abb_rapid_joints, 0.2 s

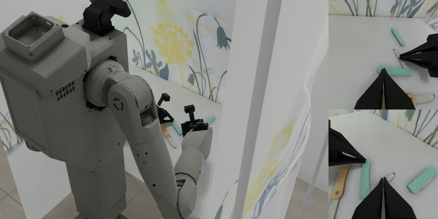R joints 8 -30 20 102 -4 -23 35, 477 -118 18, 47 65 -59, 82 -58 1, 2. L joints -14 8 -24 -105 16 38 2, 461 -35 22, 63 -50 -60, -43 -86 27, 1. Camera -844 -997 1554, 59 45 -67, 61 -79 0
T_ROB_R: MoveAbsJ [8.0,-30.3,19.9,101.9,-3.8,-23.3,35.4], vmax, fine, tool0;
T_ROB_R: g_MoveTo 2.4;
T_ROB_L: MoveAbsJ [-13.8,7.9,-23.5,-105.4,15.7,38.4,1.6], vmax, fine, tool0;
T_ROB_L: g_MoveTo 0.6;

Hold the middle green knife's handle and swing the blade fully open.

T_ROB_R: MoveAbsJ [11.4,-30.5,17.8,103.4,-4.2,-24.3,33.0], vmax, fine, tool0;
T_ROB_R: g_MoveTo 1.0;
T_ROB_L: MoveAbsJ [-14.5,8.2,-23.5,-104.3,15.5,40.0,0.9], vmax, fine, tool0;
T_ROB_L: g_MoveTo 0.2;
